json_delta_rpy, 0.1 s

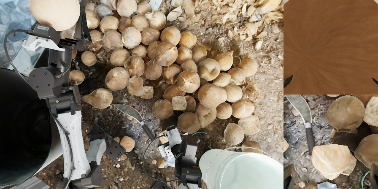R 228 -20 234, 22 43 -88, 89 -45 0, 97. L 296 463 674, 84 42 34, 42 -90 6, 89. Camera 200 129 1099, 12 10 -99, 63 -78 0

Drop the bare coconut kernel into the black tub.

{"right": {"position": {"x": -0.4, "y": -0.4, "z": -0.4}, "grip": 1.00}, "left": {"position": {"x": -20.3, "y": 19.4, "z": -2.7}, "rotation": {"roll": -0.6, "pitch": 0.6, "yaw": 5.5}, "grip": 0.87}}
